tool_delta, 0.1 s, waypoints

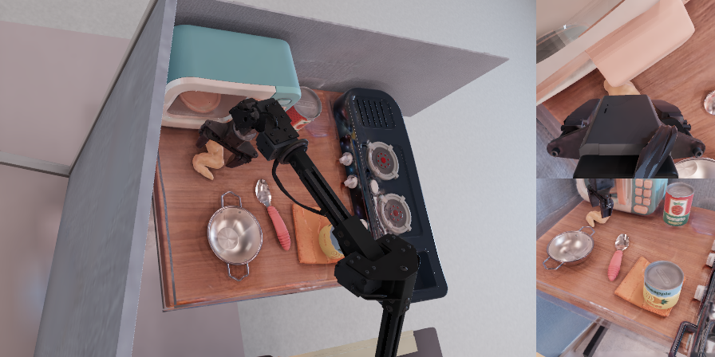R 297 706 348, -1 100 3, 92 2 -38, 55. Camera 742, 45 81 36, 87 -49 0

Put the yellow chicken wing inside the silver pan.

R499502517498498500501
